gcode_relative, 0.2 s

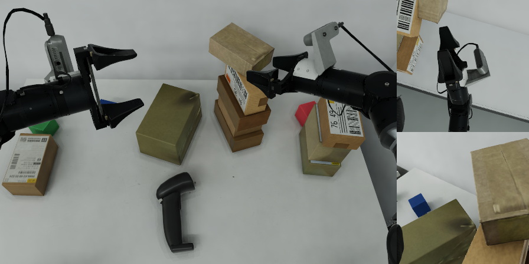R 454 -168 298, 60 71 -37, 67 -70 -24, 93. L 362 89 362, 43 -90 -10, 30 3 95, 93. Camera -19 -9 779, 55 -3 -83, -1 -100 3

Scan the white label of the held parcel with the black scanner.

T1 G91 G1 X8.4 Y-11.2 Z-3.5 A-2.8 B-2.7 C0.7 S93.8
T2 G91 G1 X0.0 Y0.0 Z0.0 A0.0 B0.0 C0.0 S93.6
